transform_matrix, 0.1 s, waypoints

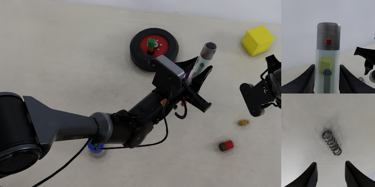R 414 -371 88, 36 -32 -87, 88 42 21, 38. L 394 -147 187, 77 -64 1, -64 -77 1, 30. Camera 10 -61 722, 48 7 -87, 14 -99 0
right matrix: -0.304 0.880 0.365 0.414 0.847 0.425 -0.319 -0.371 -0.435 0.212 -0.875 0.088; gripper: 0.038
left matrix: -0.001 -0.637 0.771 0.394 0.020 -0.771 -0.637 -0.147 1.000 0.015 0.014 0.187; gripper: 0.030

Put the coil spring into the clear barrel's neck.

right matrix: -0.635 0.686 0.356 0.412 0.594 0.728 -0.342 -0.359 -0.494 -0.006 -0.869 0.057; gripper: 0.039
left matrix: -0.006 -0.635 0.773 0.395 0.009 -0.773 -0.635 -0.147 1.000 0.003 0.010 0.187; gripper: 0.000
